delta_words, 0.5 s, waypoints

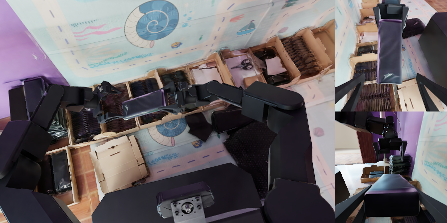R -29 852 380, -99 0 -12, -12 0 99, 70. L -182 840 356, 81 57 12, 14 0 -99, 96. Camera 1182, 0 93 36, 100 0 0

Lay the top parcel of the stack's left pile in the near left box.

R right 0 close 40 L right 70 down 41 away 16 cw 1 close 1
